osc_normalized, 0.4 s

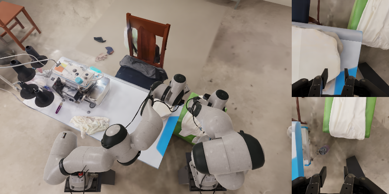R 292 -413 116, 1 3 -100, -42 -91 -3, 39. L 397 -220 112, 1 -2 -100, -31 -95 1, 38. Camera -145 -40 1288, 46 1 -89, -1 -100 -2

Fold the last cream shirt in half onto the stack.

[0.002, -0.002, 0.000, 0.000, 0.000, 0.000, 0.15, -0.003, 0.045, 0.061, -0.002, -0.005, 0.000, 0.14]
